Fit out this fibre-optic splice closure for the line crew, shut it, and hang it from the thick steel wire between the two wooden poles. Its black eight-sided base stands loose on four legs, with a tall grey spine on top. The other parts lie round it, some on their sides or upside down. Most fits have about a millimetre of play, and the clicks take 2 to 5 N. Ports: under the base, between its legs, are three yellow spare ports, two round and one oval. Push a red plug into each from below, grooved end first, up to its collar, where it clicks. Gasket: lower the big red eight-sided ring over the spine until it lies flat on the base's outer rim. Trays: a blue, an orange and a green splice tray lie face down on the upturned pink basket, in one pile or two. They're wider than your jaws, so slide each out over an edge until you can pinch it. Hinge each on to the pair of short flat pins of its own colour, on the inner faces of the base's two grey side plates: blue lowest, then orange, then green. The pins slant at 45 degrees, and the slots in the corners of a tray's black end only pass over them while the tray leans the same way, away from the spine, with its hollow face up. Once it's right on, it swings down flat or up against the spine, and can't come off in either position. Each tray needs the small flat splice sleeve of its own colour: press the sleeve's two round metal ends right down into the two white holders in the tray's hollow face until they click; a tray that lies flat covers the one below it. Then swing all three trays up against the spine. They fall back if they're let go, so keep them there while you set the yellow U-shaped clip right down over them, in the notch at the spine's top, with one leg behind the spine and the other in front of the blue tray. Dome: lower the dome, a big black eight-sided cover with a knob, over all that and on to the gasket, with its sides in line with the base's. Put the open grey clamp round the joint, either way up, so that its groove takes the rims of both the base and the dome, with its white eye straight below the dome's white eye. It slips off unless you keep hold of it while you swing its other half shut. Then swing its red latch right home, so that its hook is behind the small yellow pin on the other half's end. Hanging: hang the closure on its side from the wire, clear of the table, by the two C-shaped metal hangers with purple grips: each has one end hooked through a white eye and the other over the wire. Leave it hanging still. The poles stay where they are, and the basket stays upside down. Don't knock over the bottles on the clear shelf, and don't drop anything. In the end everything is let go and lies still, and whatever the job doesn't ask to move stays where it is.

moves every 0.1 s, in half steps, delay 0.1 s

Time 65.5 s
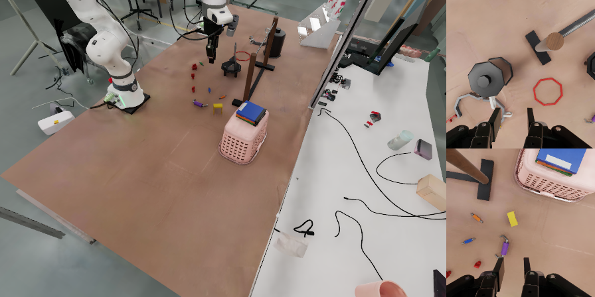C555 R495632467500600498480498402030e377546486 L586617625502600504419504441036e503547710

R483530536501494498500 L469524472499512497500
R476546557500492500500 L449536452499516497500
R488526536 L469524472499510497500
R488522530501496498500 L478518481501508498500
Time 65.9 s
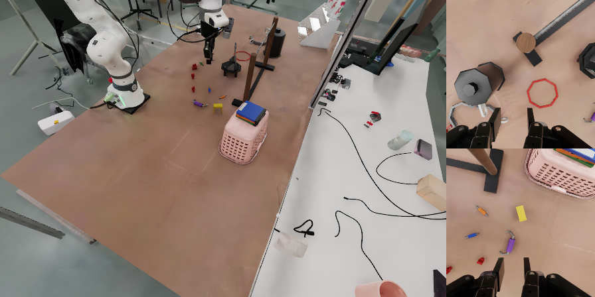C555 R491639475500600498485498401030e374546487 L579622618503600503414504449036e502547709

R483530536501494498500 L469524472501512498500
R476546557501492498500 L449538454501518498500
R486528535 L471524471499510497500
R488524530501496498500 L482520478499508497500
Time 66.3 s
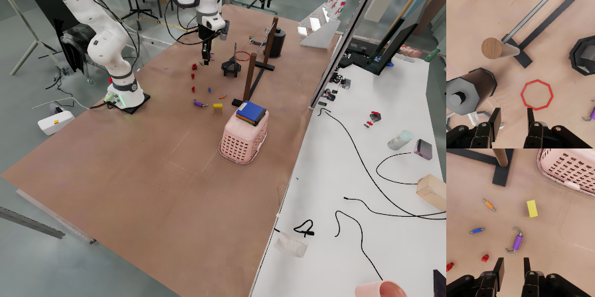C555 R488645484501600498489498401030e372546488 L571628612504600503410505457036e501547708

R484530539500492500500 L470524470499512497500
R477544558500490500500 L449538454501516498500
R486526535 L471526471500510500500
R487522527501496498500 L482520476500508500500
